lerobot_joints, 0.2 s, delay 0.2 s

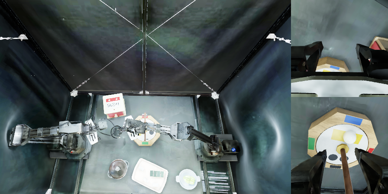R joints -7 45 -53 -5 101 -25, 81 57 146, 8 -9 -99, 95 31 5, 51. L joints 10 -43 49 4 71 -16, 45 296 181, 10 -21 -97, 91 41 0, 64. Camera -206 -10 1247, 44 0 -90, 2 -100 1
{"right_j1.pos": -7.4, "right_j2.pos": 45.3, "right_j3.pos": -52.7, "right_j4.pos": -4.5, "right_j5.pos": 100.7, "right_j6.pos": -24.7, "right_grip.pos": 81, "left_j1.pos": 9.9, "left_j2.pos": -43.0, "left_j3.pos": 49.0, "left_j4.pos": 4.0, "left_j5.pos": 70.5, "left_j6.pos": -15.9, "left_grip.pos": 100}

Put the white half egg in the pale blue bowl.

{"right_j1.pos": -10.5, "right_j2.pos": 49.2, "right_j3.pos": -58.2, "right_j4.pos": -4.6, "right_j5.pos": 102.8, "right_j6.pos": -29.5, "right_grip.pos": 79, "left_j1.pos": 9.2, "left_j2.pos": -42.6, "left_j3.pos": 49.6, "left_j4.pos": 4.1, "left_j5.pos": 70.5, "left_j6.pos": -16.6, "left_grip.pos": 100}
